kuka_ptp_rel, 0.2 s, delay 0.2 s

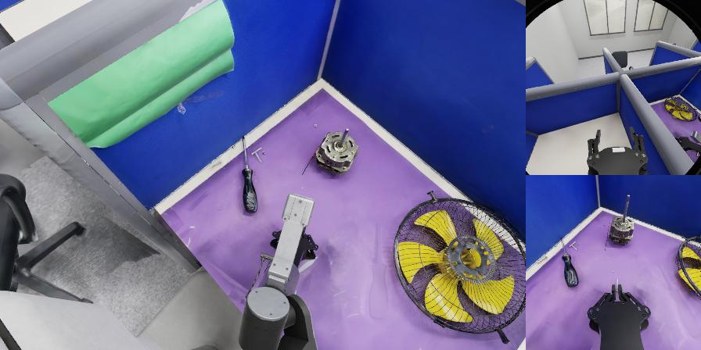R joints 1 18 -47 -119 44 51 -51, 378 4 55, 69 22 -69, 35 -94 6, 5. L joints -14 109 -13 -86 -84 57 -37, 470 444 530, 77 -27 -58, -34 -94 -3, 70. Camera 189 -52 748, 31 26 -92, 66 -76 1

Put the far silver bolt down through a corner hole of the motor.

R: PTP_REL {A1 9.00, A2 3.91, A3 -1.97, A4 3.14, A5 3.47, A6 2.97, A7 7.43}
R: GRIP(0.0)
